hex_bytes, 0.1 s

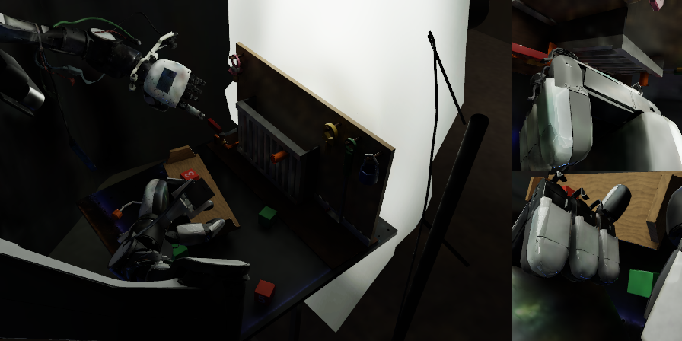R -84 679 636, 63 72 29, 42 0 -91, 34, tips 37 100 65, 38 40 72, 24 73 2, 39 70 -12, 51 69 -27. L -175 668 971, 16 94 29, 90 -2 -44, 79, tips 5 -128 89, 7 -24 91, 14 -77 23, 30 -77 13, 48 -76 3. Camera 775, 0 67 75, 100 0 0

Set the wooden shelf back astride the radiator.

800800800800800800AC38008008008008008008008008008008008008008008007968427A97B882E8C566280C8308008087D37FD800800800800800800800800800
